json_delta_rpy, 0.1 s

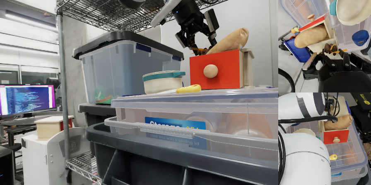R 795 -76 391, 39 -29 -87, 37 92 -14, 61. Camera 273 -235 269, 75 66 -2, 66 -75 -5

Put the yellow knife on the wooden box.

{"arm": {"position": {"x": -5.6, "y": 1.7, "z": 7.3}, "rotation": {"roll": 0.0, "pitch": -3.6, "yaw": -1.5}, "grip": 0.71}}
